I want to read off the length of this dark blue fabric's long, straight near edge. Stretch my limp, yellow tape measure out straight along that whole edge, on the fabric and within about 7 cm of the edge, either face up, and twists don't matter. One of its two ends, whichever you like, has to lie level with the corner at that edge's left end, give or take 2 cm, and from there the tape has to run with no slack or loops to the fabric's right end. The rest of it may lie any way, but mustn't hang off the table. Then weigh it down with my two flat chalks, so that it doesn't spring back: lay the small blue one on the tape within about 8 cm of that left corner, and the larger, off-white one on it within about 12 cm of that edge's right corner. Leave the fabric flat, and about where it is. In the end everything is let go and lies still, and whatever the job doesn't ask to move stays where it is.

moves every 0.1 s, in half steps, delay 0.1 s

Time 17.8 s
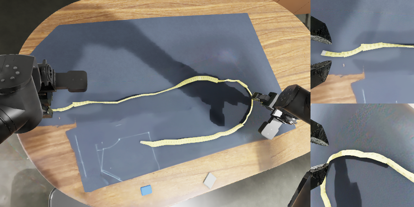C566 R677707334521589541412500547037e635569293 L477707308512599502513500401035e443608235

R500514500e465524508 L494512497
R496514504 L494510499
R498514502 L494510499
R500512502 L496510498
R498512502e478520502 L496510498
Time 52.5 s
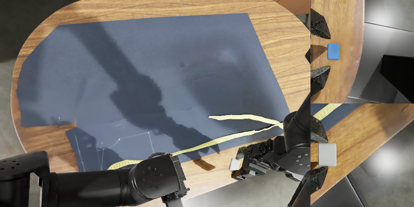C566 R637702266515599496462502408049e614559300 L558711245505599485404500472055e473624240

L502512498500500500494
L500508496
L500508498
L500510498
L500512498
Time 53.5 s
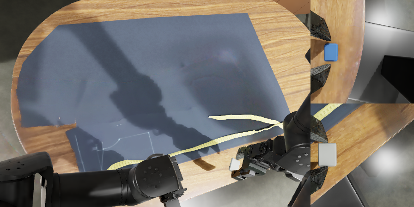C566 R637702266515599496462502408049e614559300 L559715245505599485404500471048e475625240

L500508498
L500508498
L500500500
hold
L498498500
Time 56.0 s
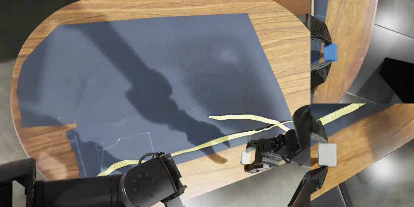C566 R652702274517599498479502402049e620558299 L552704247506599488411500454037e467623235

R609502561503472494490 L442500502500454500490
R611502559503472494490 L444502506500454500490
R609502557501470494490e543520487 L442502506500454500490
R611502557501470492490e545524485 L442502506500452500490
R609502559501472494490 L442504506500452500490
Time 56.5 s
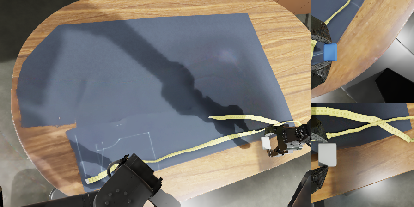C566 R678702289520598505506504400049e629562297 L538704250510599492438500422037e456621224

R609502559501472494490 L442504506500454498490
R613502558501472492490 L442502504498454498490
R608504555499472490490e537556472 L440502506498452498490e478486446
R604504551499472490490e539560466 L444502506500454498490e482486446
R599504546499470492490 L444504502498456498490
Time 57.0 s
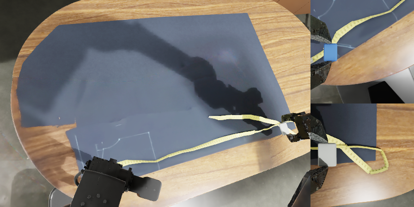C566 R704703305524596512532504405048e639571291 L524704253514599497476501403037e450618213

R582504533499478494490 L458502501498466498490
R567502523499486494490 L466500504500476498490
R529504511500492498490 L484500500500488498490
R508504501 L492500499
R496504498
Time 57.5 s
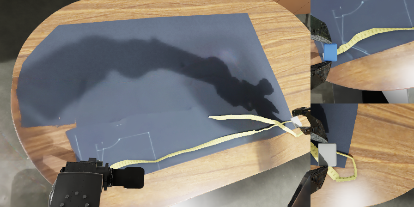C566 R720703312526595515545501411048e648580282 L516705254516599500498500400037e448615206

R496502502
R496502502
R496502502
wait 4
R500512502 L502512496
R500526504 L503524492
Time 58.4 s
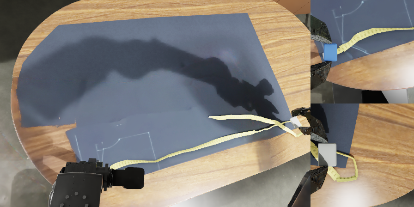C566 R719704313526595515546502411048e649581282 L516705253516599500498501400037e448615205

R500534500 L505532489
R502536496 L505534491
R502532496 L502530496
R501528494 L502526498
R501516494 L502514502
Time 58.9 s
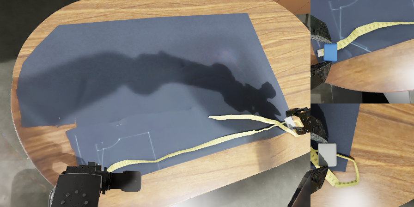C566 R719711314526595515545502411048e652588275 L516712252516599500498500400037e449616204

R501506494 L504504500
hold
hold
hold
hold
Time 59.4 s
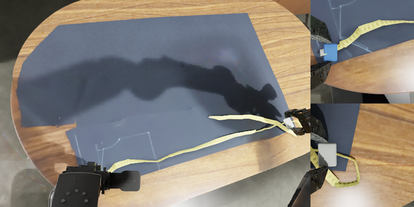C566 R719712313526595515546502411048e652590273 L516713252516599500498500400037e450617204

hold
hold
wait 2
R502500500500500500514 L500502500498500500514
R502500500500500500514 L500502500498500500513
R500500500500500500512 L500500502500500500511
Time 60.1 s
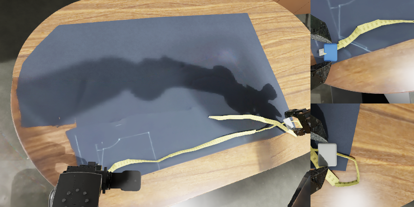C566 R719712313526595515546501411053e652590273 L516714252516599499498500400041e450617204

R498502500500500500506 L500500500500500500505
hold
R498500504
hold
hold
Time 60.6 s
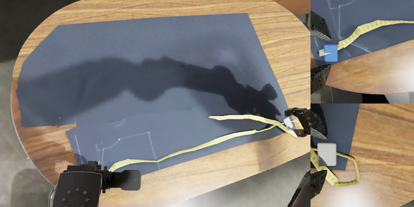C566 R719712313526595515546501411062e652590274 L516714252516599500498500400049e450617204

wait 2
R500476500 L500476500
R500452500 L500452500
R501418510502502500506 L500422502502500500506
R500398514502500500506 L500406500502500500506
R502408516502500498507 L502420502500502500507
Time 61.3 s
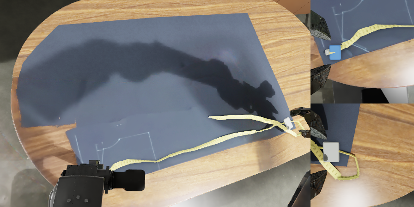C566 R719703311525596514545501411064e649581282 L516702252516599500498500400052e448615205

R502428516 L502440502
R499464510e482480516 L498470504
R501484506e491498507 L498490502
hold
R504498498
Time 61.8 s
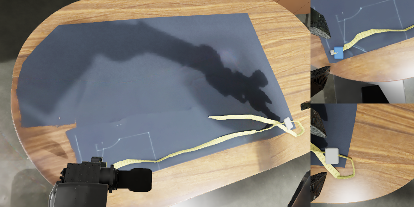C566 R719691313526595515545502411069e644571288 L516692252516599499497500400057e445614208

R504498500
R504498498
R504500498
R502500498
hold
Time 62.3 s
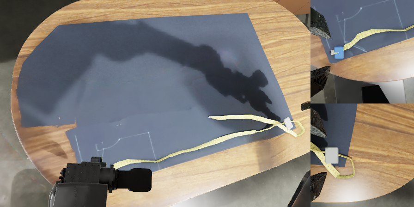C566 R719691313526595515545501411069e644571288 L516692252516599499497500400057e445614208

hold
hold
hold
R485514494
R468530485
R443552474
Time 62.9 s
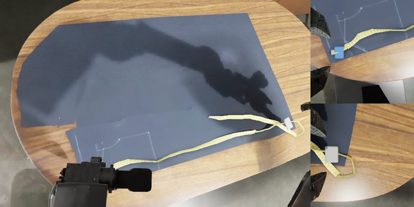C566 R718692312527595515545501411069e643572289 L516692252516599499497500400057e445614208

R430564469
R432570467
R438572470
R461566476
R476564480
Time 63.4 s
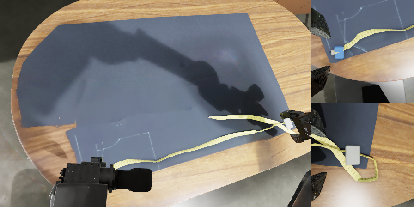C566 R705707306527595515545502411069e635578291 L516692252516599499497500400057e445614208

R495538474e497538486
R504518461e495524490
R512504459
R510502461
R507474471
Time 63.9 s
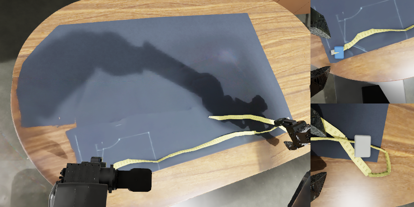C566 R705713299526595515545502411069e634584289 L516692252516599499497500400057e445614208

R504448479
R502418498
R498402504
R501414508
R499434510
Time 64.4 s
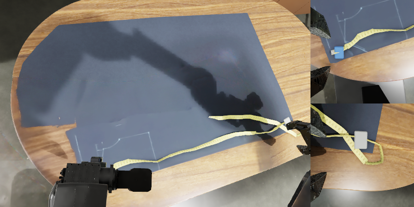C566 R706698294526595514545501411069e631575294 L516692252516599499497500400057e445614208

R497468506
R499488506
R496500502
hold
hold
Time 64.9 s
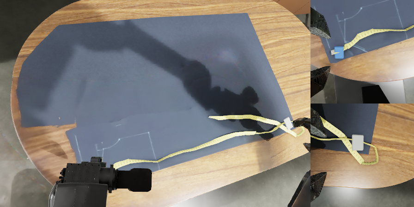C566 R706692295527595515545501411069e629570295 L516692252516599499497500400057e445614208

hold
hold
hold
hold
hold
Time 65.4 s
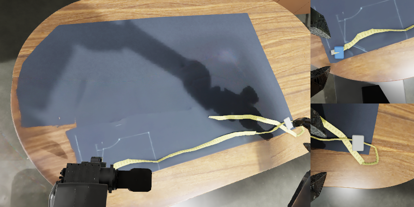C566 R706692295526595515545501411069e629570296 L516692252516599499497500400057e445614208

hold
hold
hold
hold
hold
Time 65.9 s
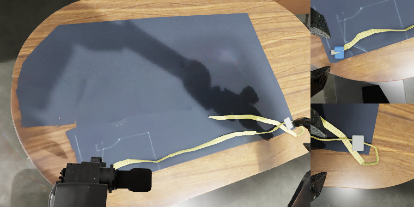C566 R706692295526595515545501411069e629570296 L516692252516599499497500400057e445614208

done
